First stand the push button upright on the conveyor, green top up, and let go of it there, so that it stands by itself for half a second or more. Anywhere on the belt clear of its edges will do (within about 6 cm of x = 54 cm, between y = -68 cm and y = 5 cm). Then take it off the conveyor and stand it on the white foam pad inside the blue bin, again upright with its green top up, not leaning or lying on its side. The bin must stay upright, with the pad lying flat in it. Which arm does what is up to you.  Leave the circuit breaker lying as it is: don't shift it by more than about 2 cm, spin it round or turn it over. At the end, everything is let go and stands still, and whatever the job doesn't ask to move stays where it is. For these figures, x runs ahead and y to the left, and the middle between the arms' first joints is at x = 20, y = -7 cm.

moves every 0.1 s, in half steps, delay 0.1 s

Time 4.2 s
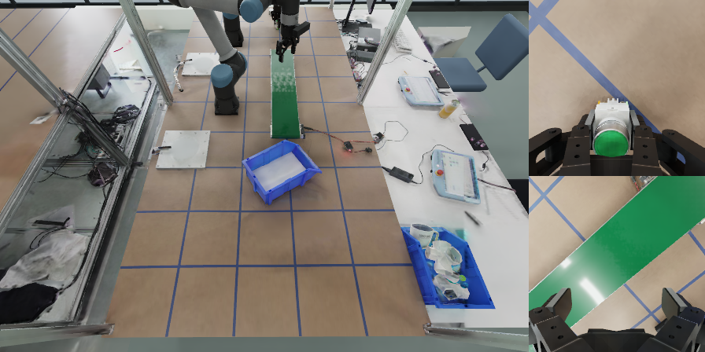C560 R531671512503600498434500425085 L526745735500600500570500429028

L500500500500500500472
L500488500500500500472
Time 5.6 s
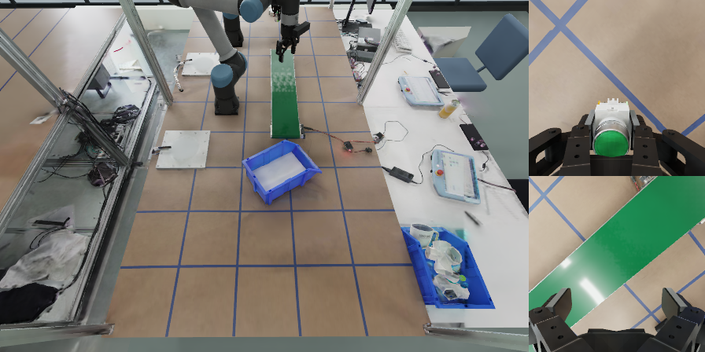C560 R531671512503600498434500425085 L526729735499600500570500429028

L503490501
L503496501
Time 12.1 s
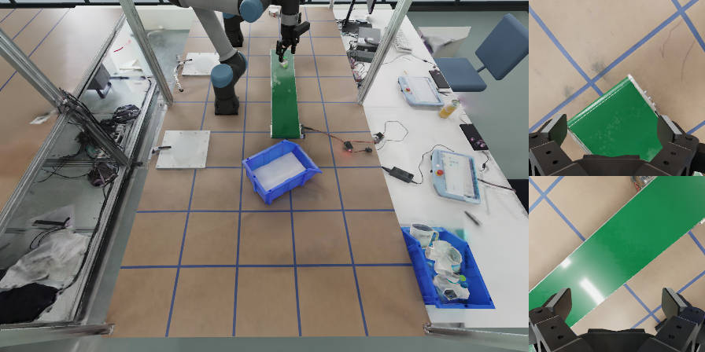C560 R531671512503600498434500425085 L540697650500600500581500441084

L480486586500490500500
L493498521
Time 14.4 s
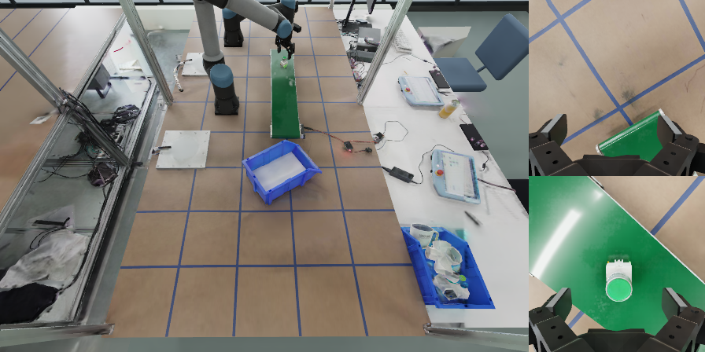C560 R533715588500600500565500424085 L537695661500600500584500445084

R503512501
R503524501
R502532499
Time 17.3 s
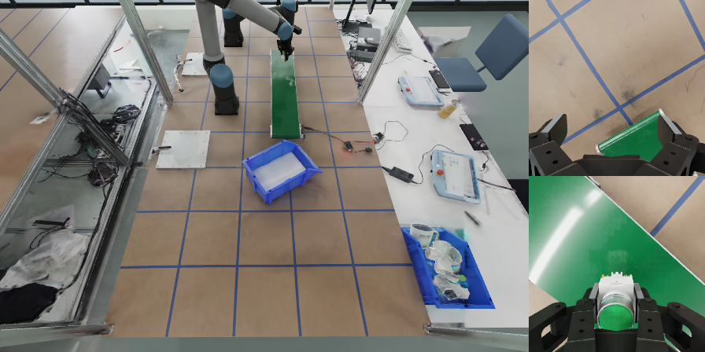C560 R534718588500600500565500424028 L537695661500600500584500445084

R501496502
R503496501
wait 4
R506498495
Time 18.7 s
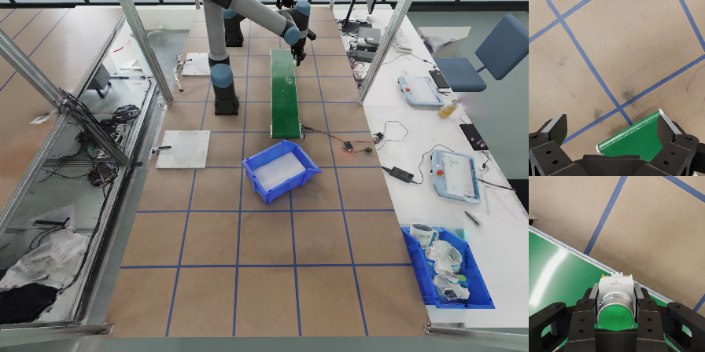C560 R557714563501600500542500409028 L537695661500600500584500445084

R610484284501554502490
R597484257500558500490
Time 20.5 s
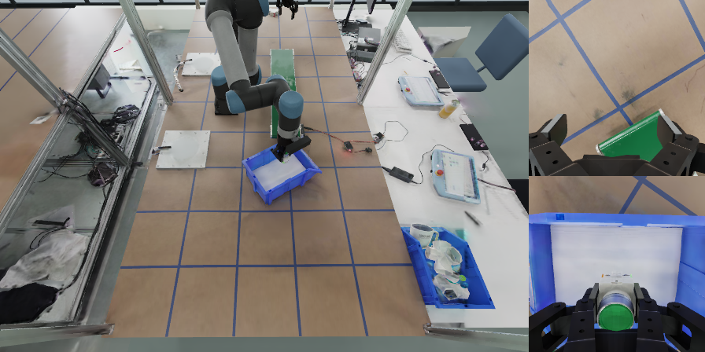C560 R522699382500600500415500447028 L537695661500600500584500445084

R494506496
R499506498
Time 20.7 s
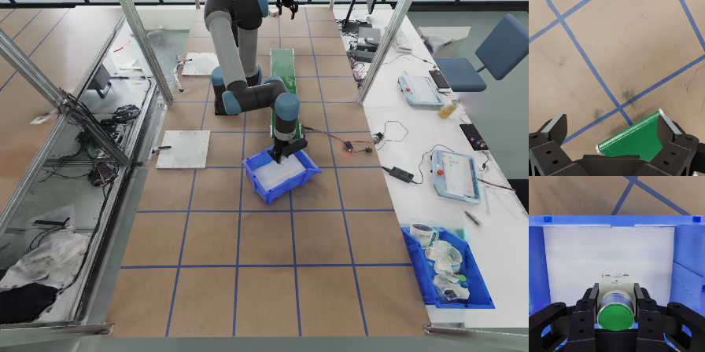C560 R522699382501600500415500448028 L537695661500600500584500445084

R499506498
R500506500
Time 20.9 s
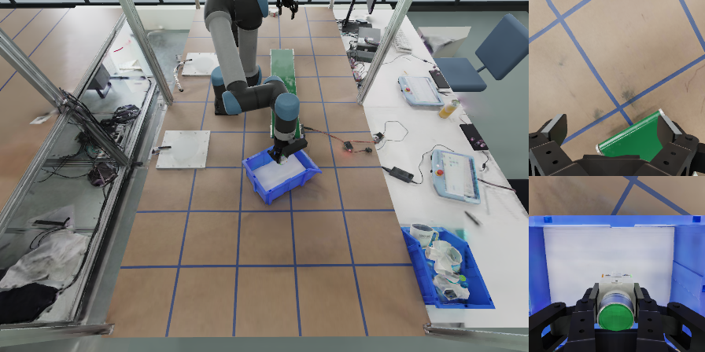C560 R522700382501600500415500448028 L537695661500600500584500445084

R500504500
hold
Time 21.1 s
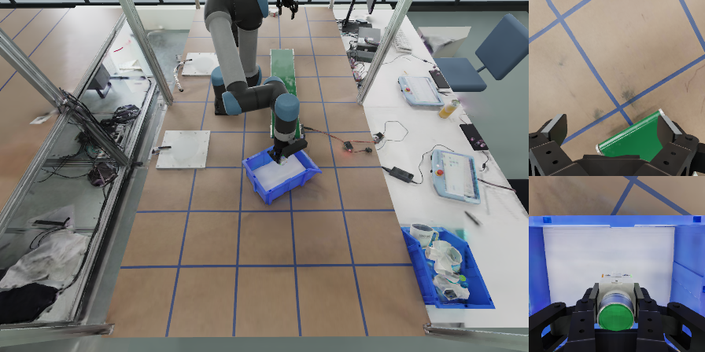C560 R522700382501600500415501448028 L537695661500600500584500445084

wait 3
R501522502
R504574505
R505634515
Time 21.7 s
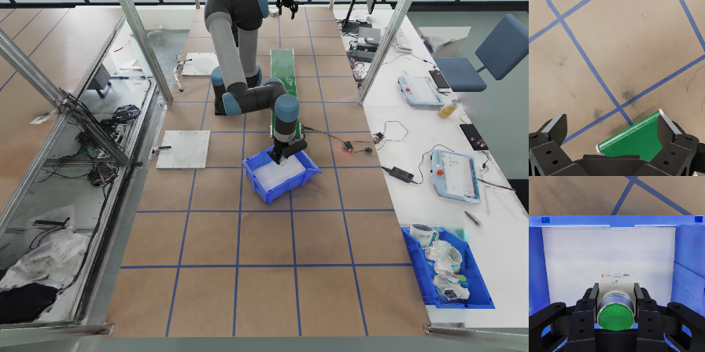C560 R522704382501600500415501448028 L537695661500600500584500445084

R506670526
R502660537
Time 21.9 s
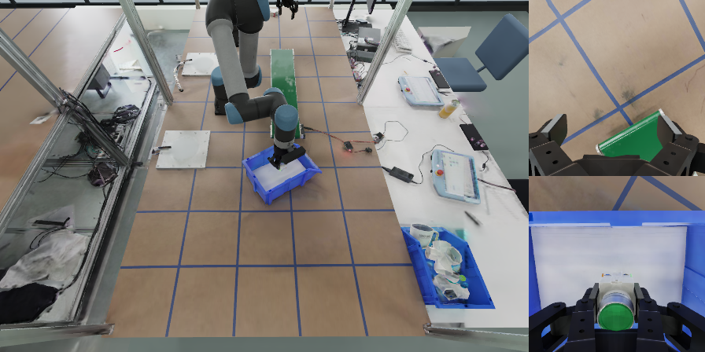C560 R522720384501600500415501448028 L537695661500600500584500445084

R502612532
R501552520
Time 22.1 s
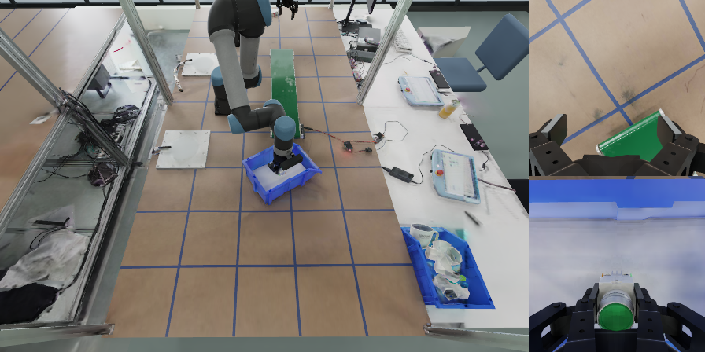C560 R522730386501600500415501448028 L537695661500600500584500445084

R501514506
R501500502
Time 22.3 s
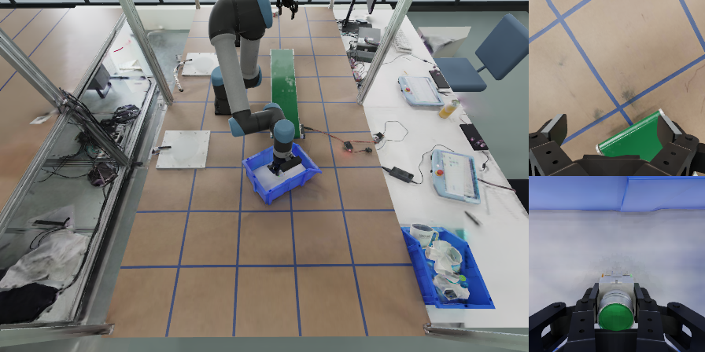C560 R522734387501600500415501448028 L537695661500600500584500445084

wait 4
R501510502
R501520502
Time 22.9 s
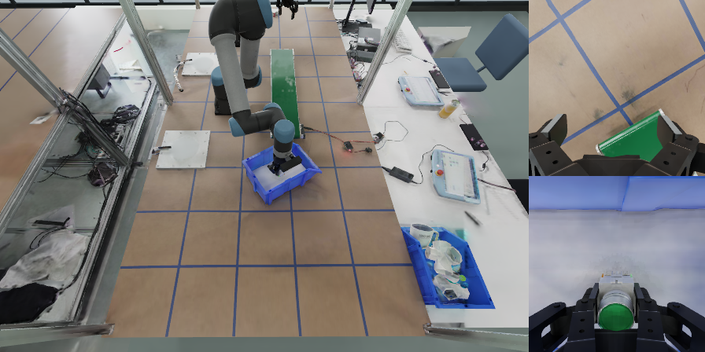C560 R522734388501600500415501448028 L537695661500600500584500445084

R501522502
R500516500
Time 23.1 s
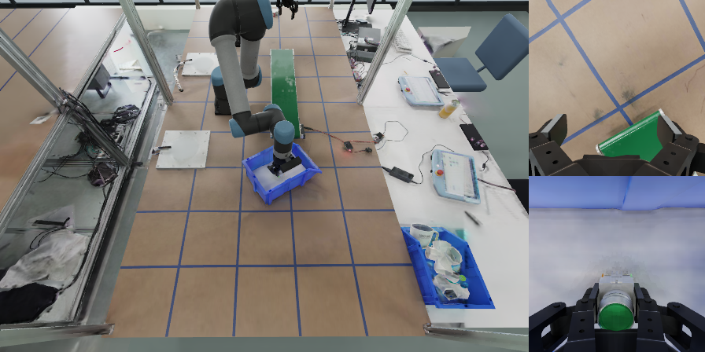C560 R522736388501600500415501448028 L537695661500600500584500445084

R500508500
R500506500
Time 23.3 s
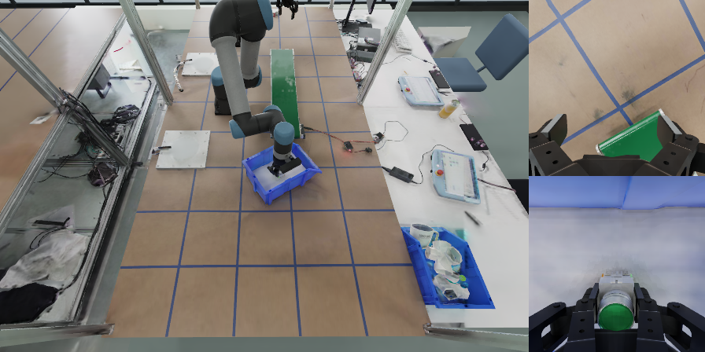C560 R522737388501600500415501448028 L537695661500600500584500445084

R500504500501500502532
R500502500501500502532
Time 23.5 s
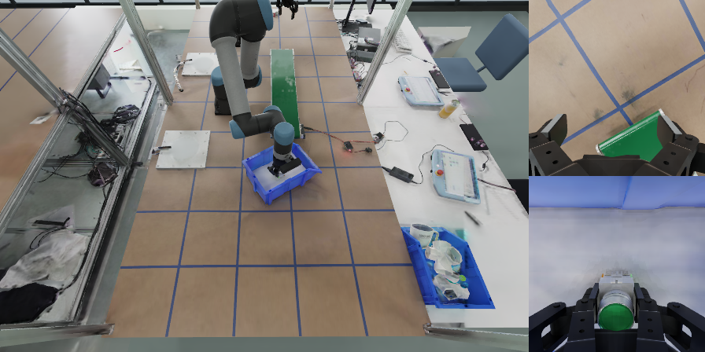C560 R522738388500600500415501448028 L537695661500600500584500445084

R500500500500500500532
R502500499500500500524
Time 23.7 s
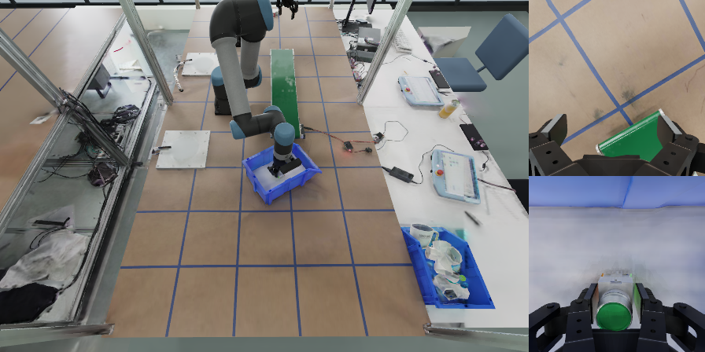C560 R522738388500600501415500448047 L537695661500600500584500445084

R502486499498500501538
R499474498498500501526
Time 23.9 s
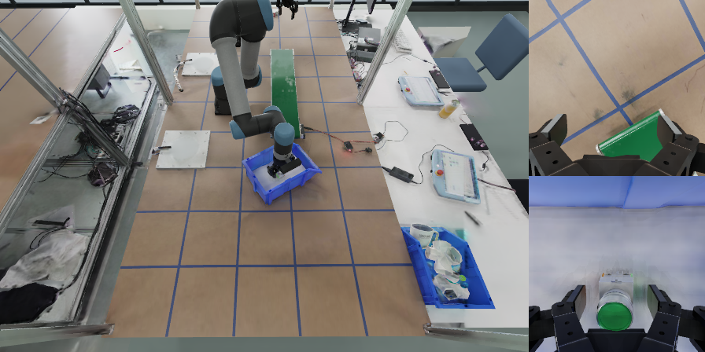C560 R522738388500600501415500448060 L537695661500600500584500445084

R499466498500500500525
R499464498500500500513
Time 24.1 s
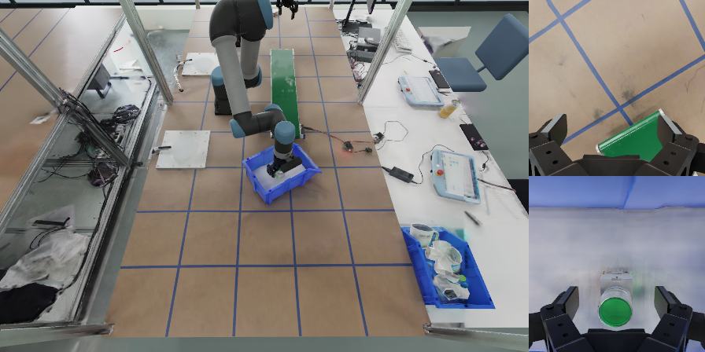C560 R522735388500600500415500448083 L537695661500600500584500445084

R501462497
R499460498
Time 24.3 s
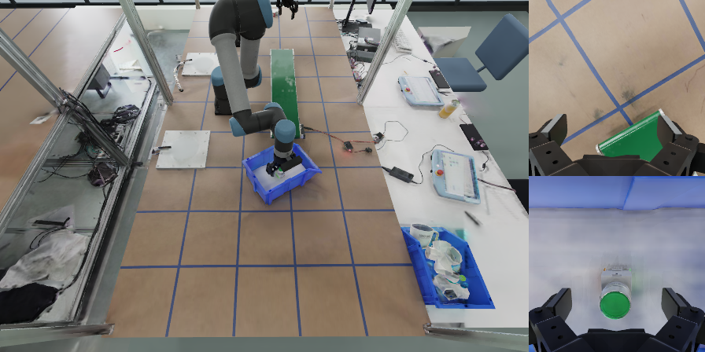C560 R522732388500600501415500448085 L537695661500600500584500445084

R501462497
R501466497
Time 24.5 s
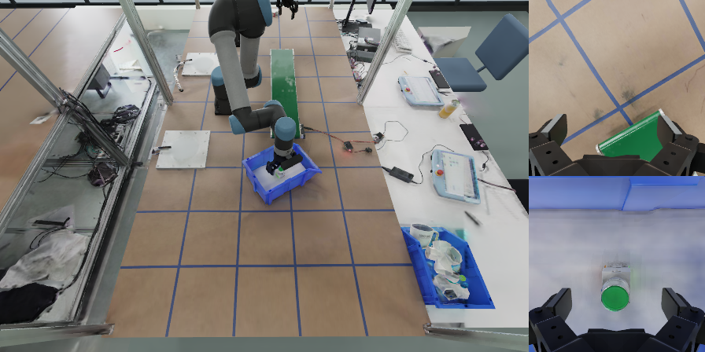C560 R522729388500600501415500448085 L537695661500600500584500445084

R501478497
R501488497
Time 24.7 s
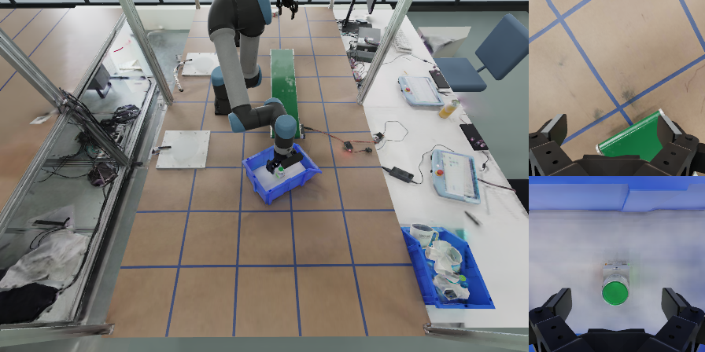C560 R522727388500600501415500448085 L537695661500600500584500445084

R501492497
R499492498
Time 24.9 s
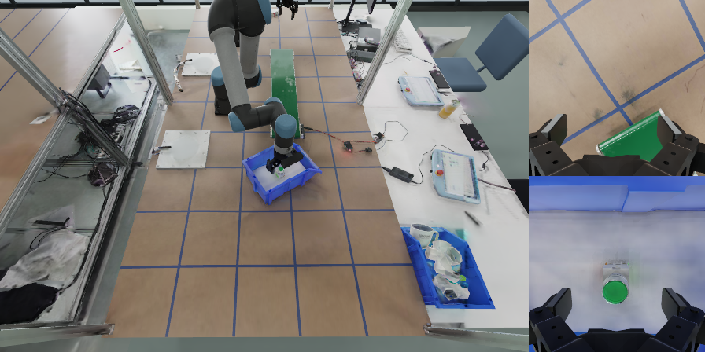C560 R522727388500600501415500448085 L537695661500600500584500445084

R500494500
R500494500
hold
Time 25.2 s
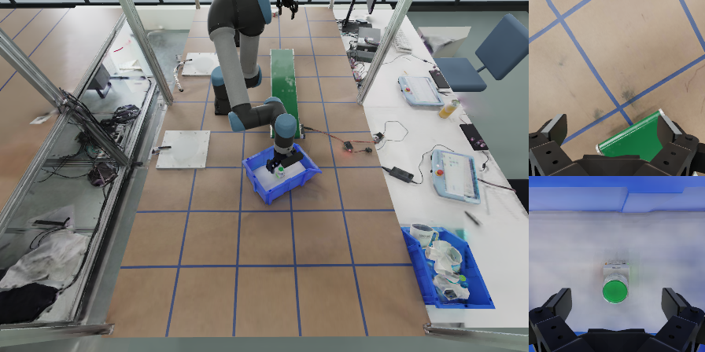C560 R522727388500600500415500448085 L537695661500600500584500445084

hold
hold
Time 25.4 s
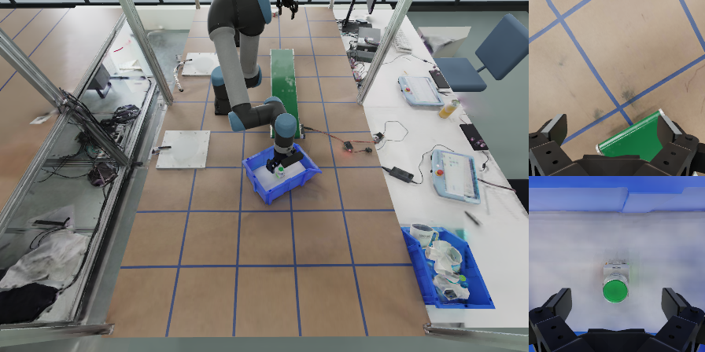C560 R522726388500600500415500448085 L537695661500600500584500445084

hold
R500468496
R501398493
R501332497
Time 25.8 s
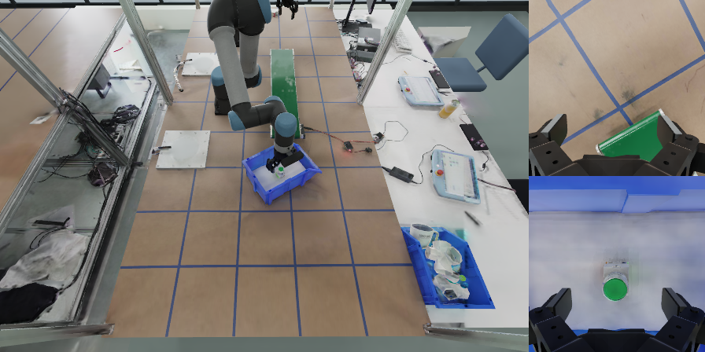C560 R522720387500600501415500448085 L537695661500600500584500445084

R499342503
R499414503
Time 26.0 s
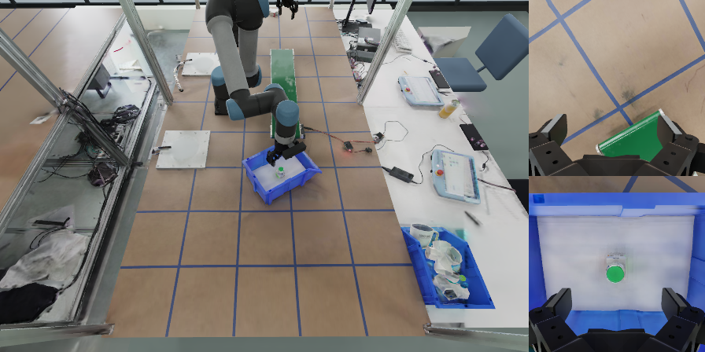C560 R522703388500600500415500448085 L537695661500600500584500445084

R500478500
hold
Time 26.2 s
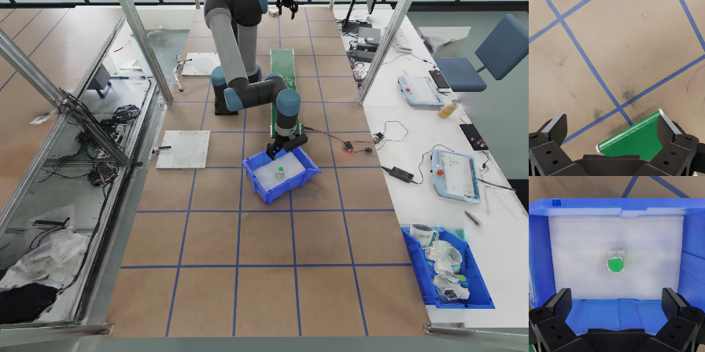C560 R522700388500600500415500448085 L537695661500600500584500445084

hold
hold
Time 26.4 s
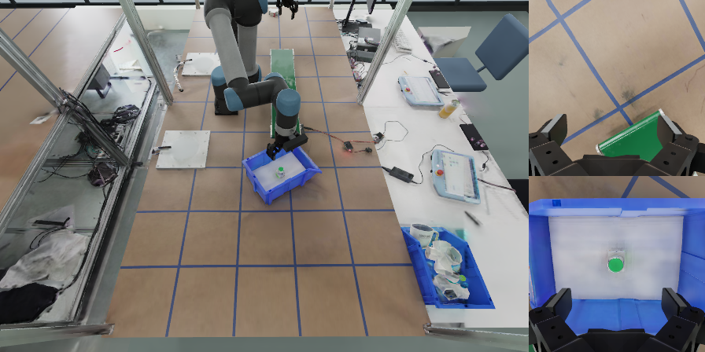C560 R522700388500600500415500448085 L537695661500600500584500445084

hold
hold
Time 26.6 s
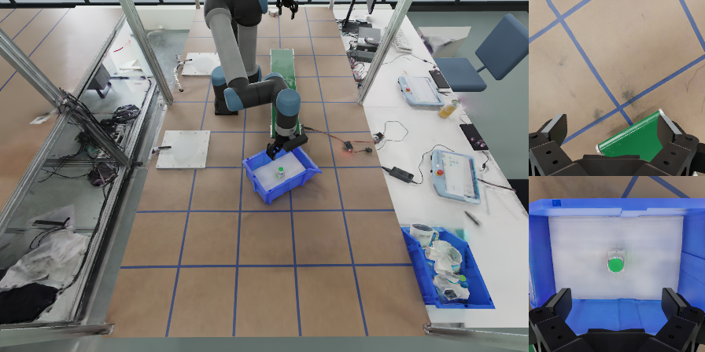C560 R522700388500600500415500448085 L537695661500600500584500445084

hold
hold
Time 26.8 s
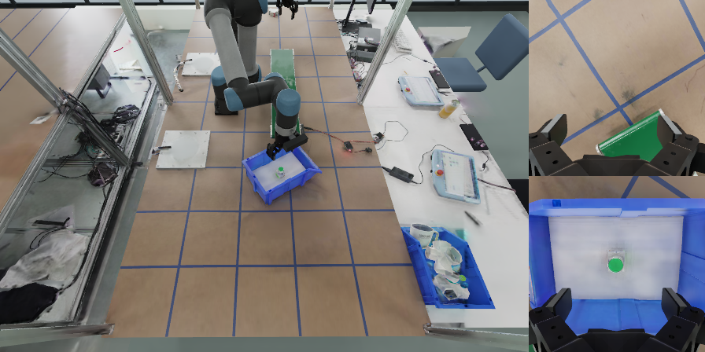C560 R522700388500600500415500448085 L537695661500600500584500445084

hold
hold
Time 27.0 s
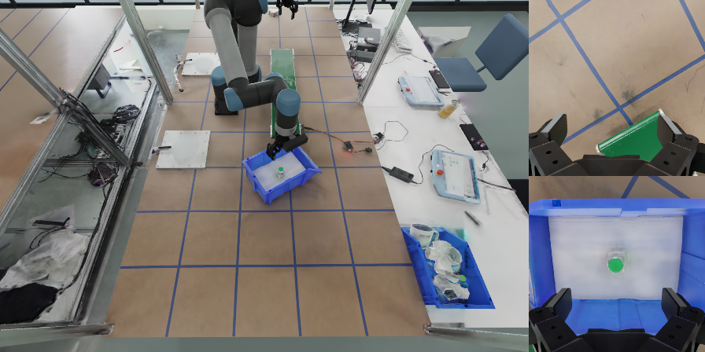C560 R522700388500600500415500448085 L537695661500600500584500445084

hold
hold
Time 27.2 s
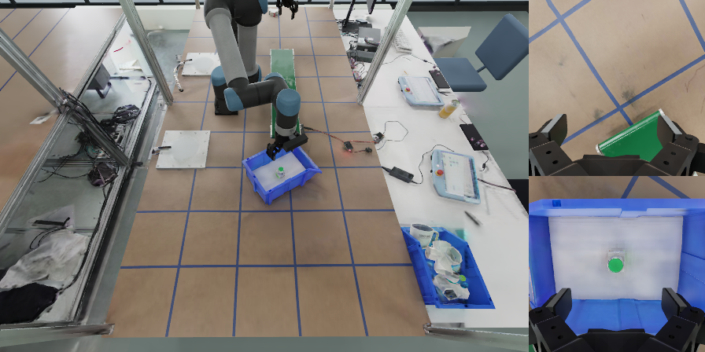C560 R522700388500600500415500448085 L537695661500600500584500445084

hold
hold
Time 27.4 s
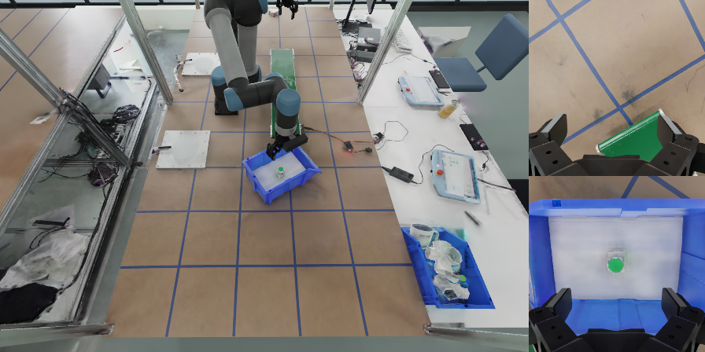C560 R522700388500600500415500448085 L537695661500600500584500445084

done
